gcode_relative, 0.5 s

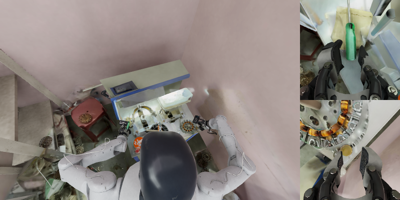R 445 -421 26, 18 31 -94, 87 -50 0, 33. L 423 230 27, 76 -8 -65, -12 -99 -3, 28. Camera 71 47 1184, 48 -1 -88, 1 -100 2

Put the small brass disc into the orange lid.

T1 G91 G1 X-5.4 Y2.4 Z-1.8 A0.0 B0.0 C0.0 S33.3
T2 G91 G1 X0.0 Y0.0 Z0.0 A0.0 B0.0 C0.0 S27.3
